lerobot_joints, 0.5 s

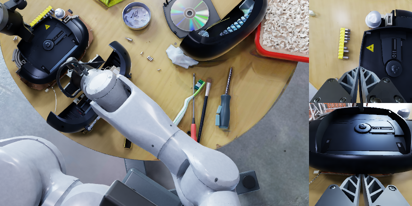R joints -48 -110 -2 -55 45 30 -1, 257 396 40, 13 72 -68, 98 -18 0, 0. L joints 158 -16 -135 -87 -54 44 -32, 274 549 78, 28 -7 -96, -11 -99 4, 3. Camera 105 10 1080, 18 12 -98, 54 -84 0
{"right_j1.pos": -48.4, "right_j2.pos": -110.4, "right_j3.pos": -2.3, "right_j4.pos": -54.6, "right_j5.pos": 44.8, "right_j6.pos": 30.4, "right_j7.pos": -1.5, "right_grip.pos": 0, "left_j1.pos": 157.8, "left_j2.pos": -16.4, "left_j3.pos": -134.7, "left_j4.pos": -86.5, "left_j5.pos": -54.1, "left_j6.pos": 43.5, "left_j7.pos": -31.5, "left_grip.pos": 3}

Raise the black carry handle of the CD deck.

{"right_j1.pos": -47.8, "right_j2.pos": -109.4, "right_j3.pos": -0.8, "right_j4.pos": -59.1, "right_j5.pos": 45.6, "right_j6.pos": 33.2, "right_j7.pos": -3.4, "right_grip.pos": 0, "left_j1.pos": 157.8, "left_j2.pos": -16.5, "left_j3.pos": -134.8, "left_j4.pos": -86.5, "left_j5.pos": -54.1, "left_j6.pos": 43.3, "left_j7.pos": -31.7, "left_grip.pos": 0}
